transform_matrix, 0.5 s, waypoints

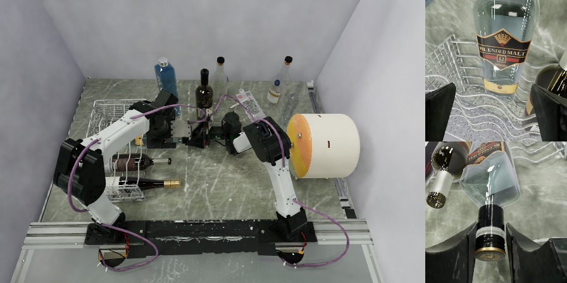R 360 63 49, -4 100 -1, 97 3 -22, 29. L 341 185 128, 38 0 -92, -92 -4 -38, 86. Camera -189 1 931, 52 -4 -85, -1 -100 4
right matrix: 0.220 0.975 -0.037 0.360 0.016 0.034 0.999 0.063 0.975 -0.221 -0.008 0.049; gripper: 0.029
left matrix: 0.040 -0.923 0.384 0.341 -0.999 -0.043 0.000 0.185 0.017 -0.383 -0.923 0.128; gripper: 0.086

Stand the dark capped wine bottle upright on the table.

right matrix: 0.153 0.988 -0.031 0.364 -0.017 0.034 0.999 0.055 0.988 -0.152 0.022 0.081; gripper: 0.000
left matrix: 0.049 -0.934 0.354 0.337 -0.998 -0.062 -0.023 0.181 0.044 -0.352 -0.935 0.112; gripper: 0.087
